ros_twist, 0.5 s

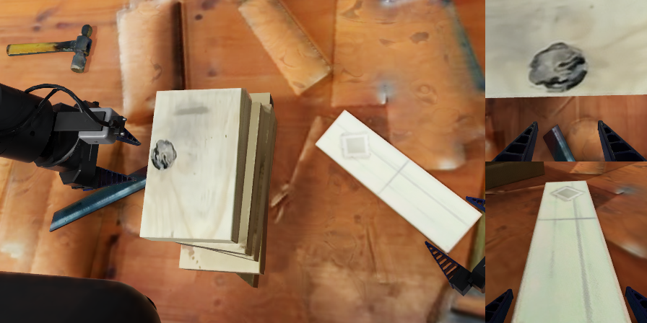R 293 -363 12, 62 72 -32, 76 -65 0, 103. L 339 129 218, 1 -51 -86, -100 -1 -1, 56. Camera 145 -209 891, 27 23 -94, 7 -97 -22

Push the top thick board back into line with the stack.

right_twist: {linear: {x: -0.015, y: -0.014, z: 0.085}, angular: {x: -0.01, y: 0.01, z: 0.00}}
right_gripper: {position: 0.103}
left_twist: {linear: {x: 0.001, y: -0.031, z: -0.006}, angular: {x: 0.00, y: 0.00, z: 0.00}}
left_gripper: {position: 0.055}
